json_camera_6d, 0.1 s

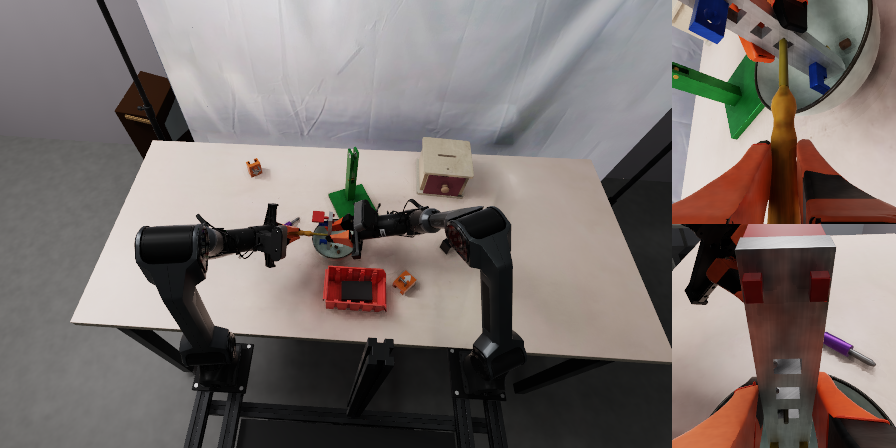R -11 24 993, -94 13 30, 6 -84 55, 28. L -112 24 991, 72 -8 69, -8 98 19, 15. Camera 943, 2 -54 -84
{"right": {"position": [-0.011, 0.024, 0.993], "rotation": [-0.327, -0.533, -0.780, 0.059, -0.835, 0.547], "gripper": 0.028}, "left": {"position": [-0.112, 0.024, 0.991], "rotation": [0.689, 0.195, -0.698, -0.079, 0.978, 0.194], "gripper": 0.015}}

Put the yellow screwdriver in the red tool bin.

{"right": {"position": [-0.011, 0.023, 0.993], "rotation": [-0.327, -0.534, -0.780, 0.059, -0.835, 0.547], "gripper": 0.000}, "left": {"position": [-0.112, 0.023, 0.991], "rotation": [0.694, 0.207, -0.689, -0.088, 0.975, 0.205], "gripper": 0.000}}
